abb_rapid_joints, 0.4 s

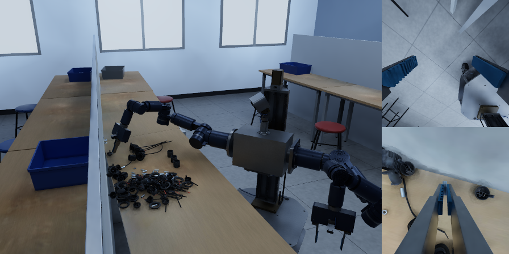R joints 68 13 122 75 91 -77 -163, 409 -824 72, 40 -19 -90, -43 -91 0, 6. L joints -151 -50 138 -118 -72 118 -64, 469 436 -39, 11 2 -99, 2 -100 -2, 92. Torso joints 227. Base. Head -58 32. Camera 1686 482 871, -81 -48 -34, -51 86 0
T_ROB_R: MoveAbsJ [68.1,12.7,121.9,75.3,91.4,-77.1,-162.7], vmax, fine, tool0;
T_ROB_R: g_MoveTo 5.9;
T_ROB_L: MoveAbsJ [-150.8,-50.1,137.9,-117.6,-71.9,117.6,-64.2], vmax, fine, tool0;
T_ROB_L: g_MoveTo 91.6;
Set_torso [227.2];
Set_base [0.0,0.0,0.0];
Set_head [-57.9,32.0];

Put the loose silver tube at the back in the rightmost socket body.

T_ROB_R: MoveAbsJ [68.9,13.0,120.9,75.7,91.7,-77.1,-162.7], vmax, fine, tool0;
T_ROB_R: g_MoveTo 1.9;
Set_head [-57.8,31.8];
